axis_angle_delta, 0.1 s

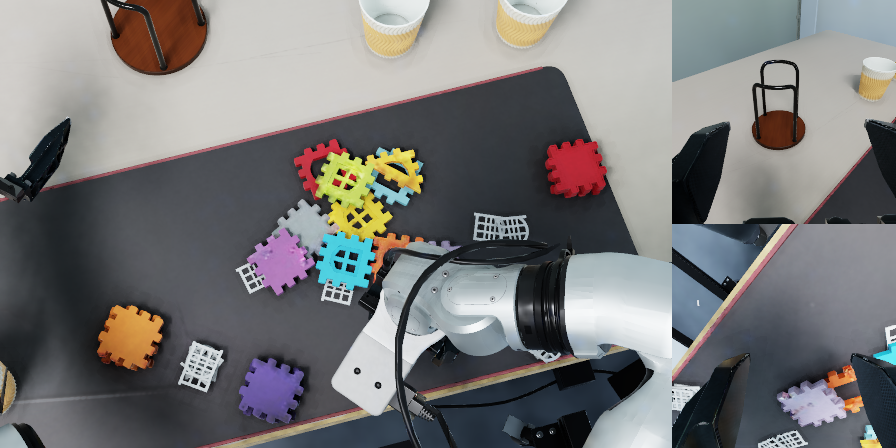R 234 -103 57, -1 -1 -100, 72 70 -1, 57. L 460 193 185, 77 -62 -15, -63 -78 0, 82. Camera 58 1 929, 32 -6 -95, -19 -98 0

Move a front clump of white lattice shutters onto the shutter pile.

right position: -0.6 -3.0 -0.1; rotation: -0.02 0.37 -0.93 1.5; gripper: 5.8
left position: 0.0 0.0 0.0
